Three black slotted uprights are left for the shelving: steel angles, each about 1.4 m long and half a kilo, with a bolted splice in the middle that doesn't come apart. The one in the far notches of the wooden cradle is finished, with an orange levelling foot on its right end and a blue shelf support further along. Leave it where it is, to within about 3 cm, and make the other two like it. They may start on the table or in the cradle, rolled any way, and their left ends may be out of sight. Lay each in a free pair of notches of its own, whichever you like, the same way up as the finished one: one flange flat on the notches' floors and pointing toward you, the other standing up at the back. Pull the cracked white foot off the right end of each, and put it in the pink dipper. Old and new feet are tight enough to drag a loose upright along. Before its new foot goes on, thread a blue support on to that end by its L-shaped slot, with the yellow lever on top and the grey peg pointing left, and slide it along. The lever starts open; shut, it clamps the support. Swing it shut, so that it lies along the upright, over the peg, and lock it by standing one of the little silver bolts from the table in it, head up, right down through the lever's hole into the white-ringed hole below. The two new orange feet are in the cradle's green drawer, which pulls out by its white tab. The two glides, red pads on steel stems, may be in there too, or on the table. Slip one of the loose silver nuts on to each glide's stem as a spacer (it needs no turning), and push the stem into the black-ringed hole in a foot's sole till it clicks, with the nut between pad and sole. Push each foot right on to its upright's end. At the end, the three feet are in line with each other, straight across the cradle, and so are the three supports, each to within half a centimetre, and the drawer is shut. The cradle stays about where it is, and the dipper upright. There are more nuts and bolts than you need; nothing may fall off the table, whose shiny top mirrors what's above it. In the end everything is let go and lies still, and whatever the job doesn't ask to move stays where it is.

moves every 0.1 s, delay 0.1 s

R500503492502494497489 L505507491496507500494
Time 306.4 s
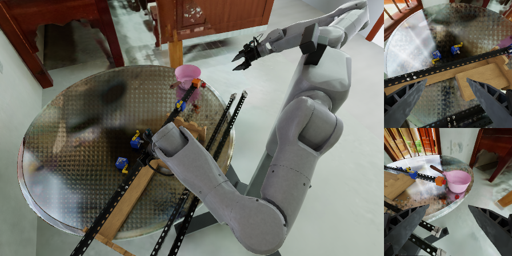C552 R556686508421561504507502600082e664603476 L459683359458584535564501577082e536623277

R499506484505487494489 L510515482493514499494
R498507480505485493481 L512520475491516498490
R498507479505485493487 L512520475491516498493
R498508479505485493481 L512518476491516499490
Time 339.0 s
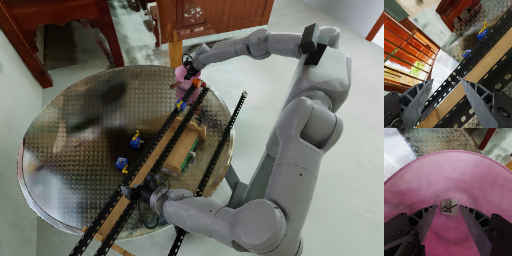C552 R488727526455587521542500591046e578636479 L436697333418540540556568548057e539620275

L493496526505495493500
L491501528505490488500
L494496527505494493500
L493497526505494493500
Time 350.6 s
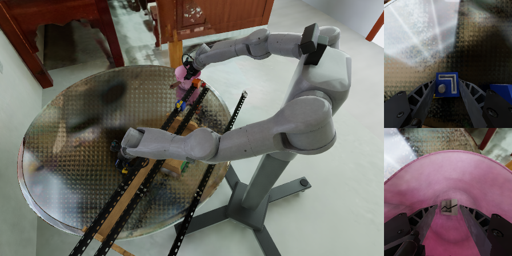C552 R488727526455587521542500591046e578636479 L414729375450586510520500598042e512642342

L502502499
L502502499
L501502499
L501502499
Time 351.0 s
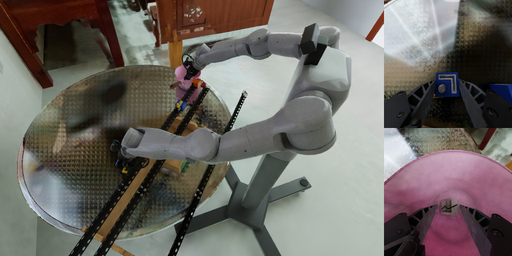C552 R488727526455587521542500591046e578636479 L414729375450586510520500598042e512642342

L501502499
L502502499
L502502499
L502502500
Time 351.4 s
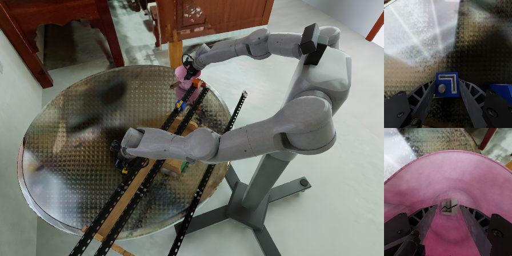C552 R488727526455587521542500591046e579635479 L414729375450586510520500598042e512642342

L501502500
R505478498 L501489499
R511455495 L502476500
R511443493502499502500 L507469509503501499490
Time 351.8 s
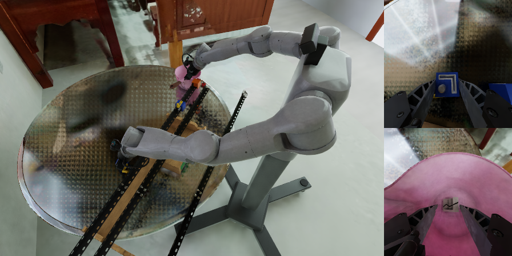C552 R490722524456587521542500591046e583633482 L414727375451587509519501598042e512643339

R511447491503499503500 L515471516505502497490
R506467478505497506500 L519476521506503497490
R501483471508497509500 L519479521506503497490
R501495464508496508500 L519483520506503497490
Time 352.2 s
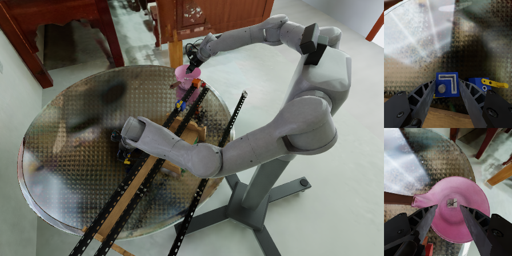C552 R492705519449582526541496591046e597625491 L420715382454588516522494597042e513644329

R500496463508496507496 L518482520506502497490
R500495464509496508500 L519482520506502496490e499496489
R500496463508496508500 L519481521506503497490e498493489
R501498463508496507500 L516480517504503498490
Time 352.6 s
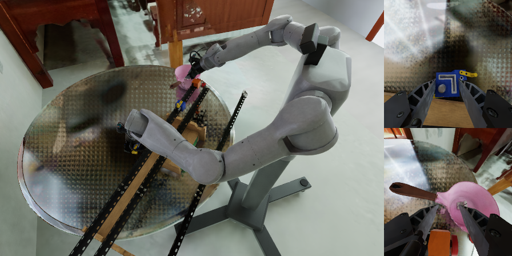C552 R491701505438571534537489592043e603627492 L428708390460588525524484596042e514644325

R500497462509496508500 L518480520505503497490
R499497461508496508500 L518481521506503497490
R499498460507496507495 L519483521506502497490
R499497460508496507495 L520483521506502496490e497492494
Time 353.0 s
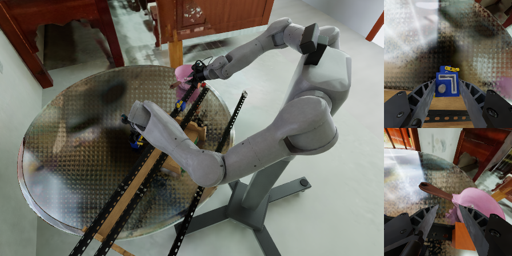C552 R491699491429558540535480592042e604630491 L435700399465587533527476593042e514643323

R499497460508496507500 L519483521506503496490e495490493
R498497460508496508500 L517483518505503498490
R498497460508495508500 L519485522506503497490
R499498460507495507500 L520487522506503496490
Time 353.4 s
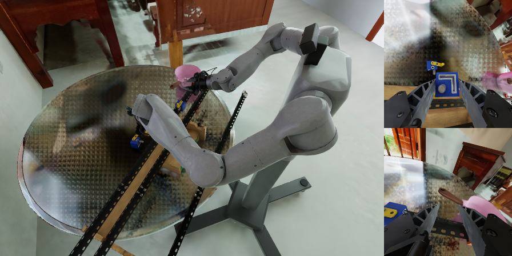C552 R490696477421542543534472590039e600635489 L443694408471586542529466590042e513641322

R499497460508496507500 L521488523506503496490
R498496459508496508500 L522488524506503496490e498496500
R498497459507496508500 L522489524506503496490e497495500
R498498462508496507494 L520490522506503497490
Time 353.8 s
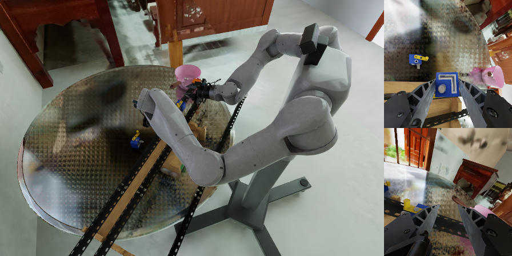C552 R489692463414527544533465587039e595640484 L452689417478584550530457585042e513642322

R498498461509496507494 L522491524506503496490
R498497462508496508500 L524492525506503495490
R498497461508496508500 L523492525507503496490
R498497462509496507500e494525477 L523492524507503496490
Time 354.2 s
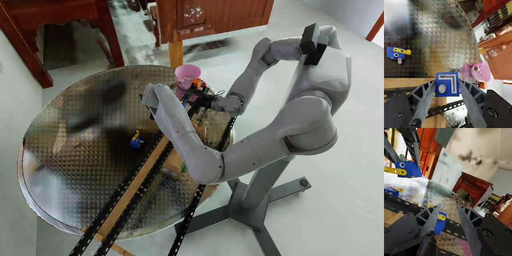C552 R488690449410510542534458584033e589647478 L460686427484580558530448580042e513642324

R498498464508496506500e499525477 L522493523506503495490e499500505
R501502479503499503500 L514495515504502497490e498498503
R500501483503499503495 L510496511503501499490
R499497483505499504495 L511495512503501498490
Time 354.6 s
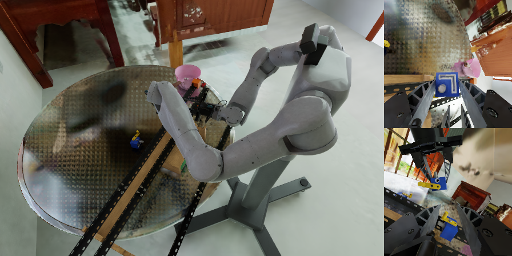C552 R488688437408499539535453581032e587654471 L467683434490576564530441575042e513642326

R499499482504498503500e507517485 L512496512503502497490
R499499484503498503500e512518486 L509497510503502498490
R502504491502500502500 L507498508
R501503491 L506499506
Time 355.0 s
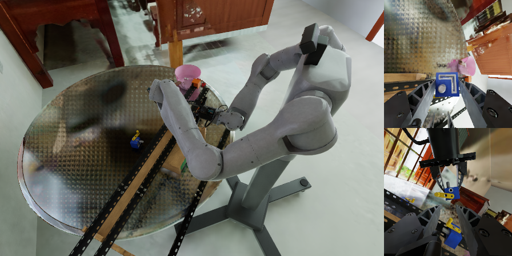C552 R487687431407491536536450579029e589659466 L471682439493574567530437572042e513643327

R500500493502500501500 L505499505501500499490
R500500493e511512491 L505499504502501499490
R500501494501499501500e514513490 L505499504
R502504497500500500500 L505499504501501499490
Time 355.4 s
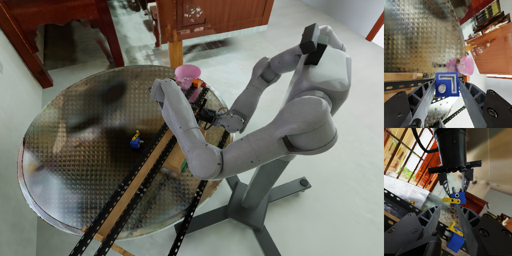C552 R487686428407488535536448578029e590662463 L473681440494573568530436571042e513643328

R501502496501500501500 L505498504
R499500496 L503498503
R500501497e507507494 L502499502
Re508506495
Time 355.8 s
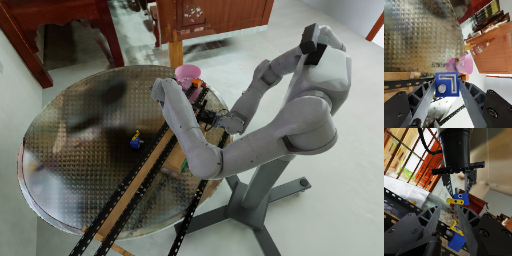C552 R487686427407486535536448577029e592664462 L474681441495573568530436571042e513644328

R501503501
hold
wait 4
R494500504500500501500
R488500507500500502500
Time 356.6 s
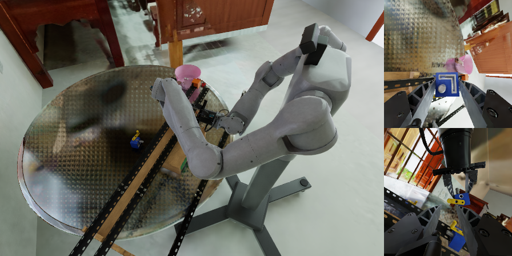C552 R487686427407487535536448578029e593665461 L474681442495573569530435570042e513644329

R488498507
R490497504e502503496
R491497503e504504495
R494500504
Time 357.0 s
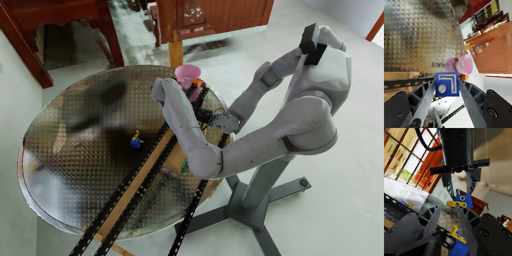C552 R482686429407485534537449578029e592665460 L474681442495573569530435570042e513644329

R497500502
R497499501
R495499501
R494498502
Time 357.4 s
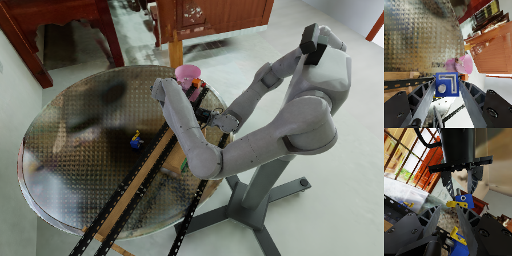C552 R481686429407485535537449577029e592666459 L474681442495573569530435570042e513644329

R494498502e503503497
R494498502e504504496
R498501502
hold
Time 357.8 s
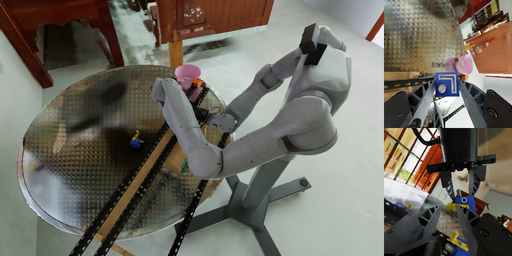C552 R479685430407485535537449578029e593666458 L474681442495573569530435570042e513644329

R500500500500499501472
R500499500500499501472
R501500501500500500486
R501500500500500500490
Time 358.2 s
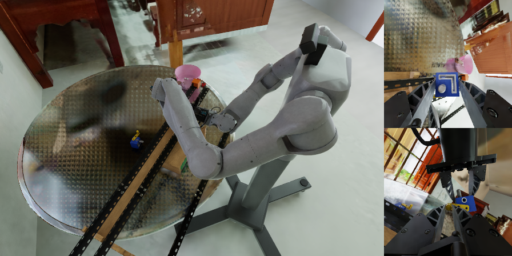C552 R479685430407485534537449578011e593667458 L474681442495573569530435570042e513644329

R500500500500500500490
R500500500500500500490
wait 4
L500500500501500499514
L500499500501500499506
L499500499500500500510
L499501498
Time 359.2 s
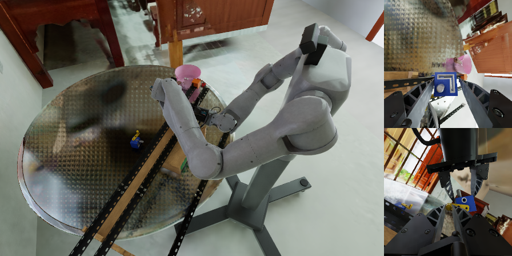C552 R479685430407485534537449578011e593667458 L474681442496572570529434569050e513644328

L499493490499500500505
L500484482
L498478475
L498476473500501502500
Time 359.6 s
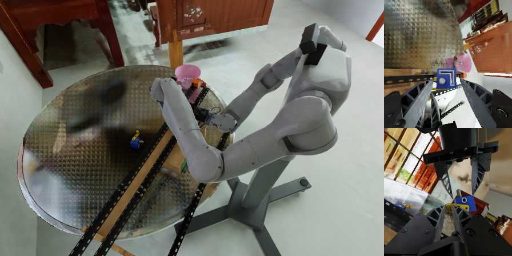C552 R479685430407485534537449578011e593666458 L475677438497572569529434570054e513643325

R512498508500496503490e516498513 L497488472498506505500
R525496517500491505490e528492527 L496500474497509507500
R528499523500492504490 L495505478497508506500
R525502526500492497490 L496508476496510507493e499486483
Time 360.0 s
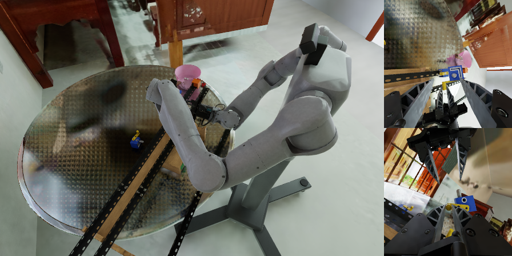C552 R484684434406480527533452581011e599664464 L475673428499573568540438568054e513639316

R524504527500491491490 L497510472496513508493e499484482
R519501525501494492490 L495509476496509506495
R518500526502494491490 L495509477496509506495
R520502527501492488490 L496510474496512508495
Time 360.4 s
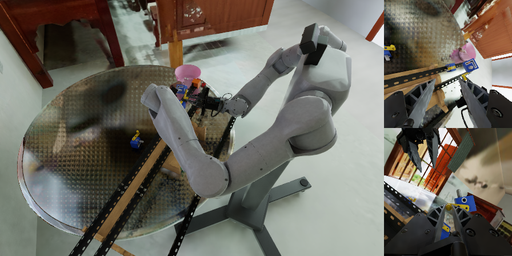C552 R492685442402490515518449584011e610655477 L475676419503576565556445562047e513634311

R517501527502494491490 L495509477496508506500
R518499527502494491490 L494509475495509507495
R520501527501492488490 L496509473495513508500
R517499526502495491490 L494508475496509506500
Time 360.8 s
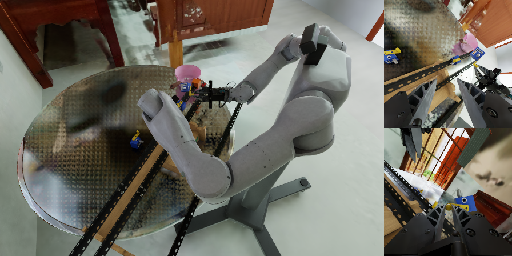C552 R499687451400507504500446584011e619643486 L475679410506579561571454553040e513627305

R517499527502495491490 L493508476496508506500
R519500527501492488490 L494510473496512508500
R515497527502495492490 L494507477497509506500
R515496527502495492490 L493507478497509505494e500480494
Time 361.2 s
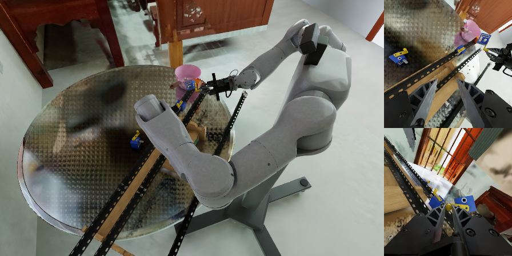C552 R507689460403522494483446583011e628630491 L473682401508582556583463543039e513620302

R519500526501492488490 L492510474496512507494e499477495
R515497527502494492490 L490508476496509507500
R515497529502495492490 L491507478497509506500
R519501529501493488490 L491509474497513507500
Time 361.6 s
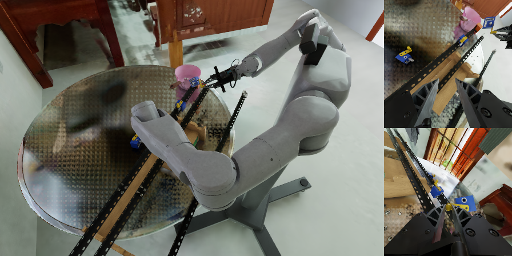C552 R514690469408536484466449579011e634620492 L472685392510585552591472530034e513614300

R514497528502495492490 L491508478497509505500
R513497528502495492490 L490508478497509505500
R518501528501492488490 L489509475497513506500
R512498528502495492490 L490508478497509505500
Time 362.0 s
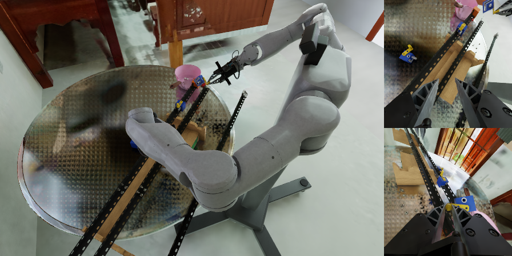C552 R522691478418551474449456574011e638614492 L469689383512588547597480514034e513612299

R512498527502495491490 L488508477497511505500
R517502525502493486490 L486511472497516506500
R515502530503494485490 L482513467496516507500
R512502526503494485490 L483513468496516507500
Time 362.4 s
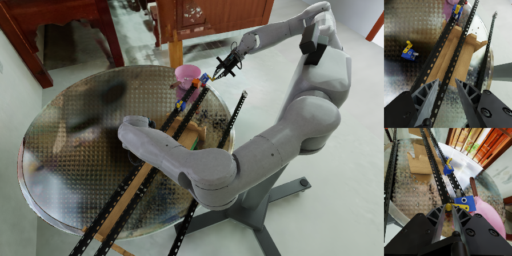C552 R529693488433567468434465567011e638613492 L465693373514590541599488494034e513611300

R509505520503495484490 L482513468496517507500
R506505516503497484490 L483512469496516507500
R500501508502498492490 L489507481497509504500
R497501505502499494490 L491506484498508503500
